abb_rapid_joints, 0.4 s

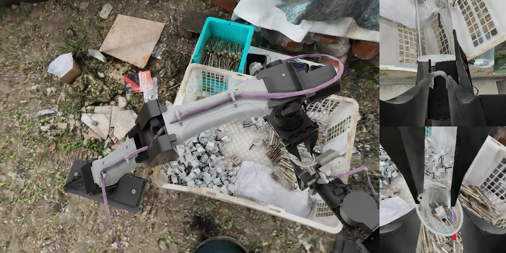R joints 57 74 7 51 10 2, 196 -114 405, 65 71 -27, 74 -68 1, 46. L joints -56 140 137 -79 24 -100, 200 -106 458, -27 -34 -90, 68 -73 7, 24. Camera 58 16 1224, 17 18 -97, 27 -95 -13
T_ROB_R: MoveAbsJ [57.4,73.6,7.1,50.9,10.0,2.3], vmax, fine, tool0;
T_ROB_R: g_MoveTo 46.1;
T_ROB_L: MoveAbsJ [-55.9,140.1,137.4,-79.3,24.1,-99.5], vmax, fine, tool0;
T_ROB_L: g_MoveTo 23.9;

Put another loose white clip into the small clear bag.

T_ROB_R: g_MoveTo 45.0;
T_ROB_L: MoveAbsJ [-55.9,140.0,137.1,-78.9,24.1,-99.5], vmax, fine, tool0;
T_ROB_L: g_MoveTo 38.9;
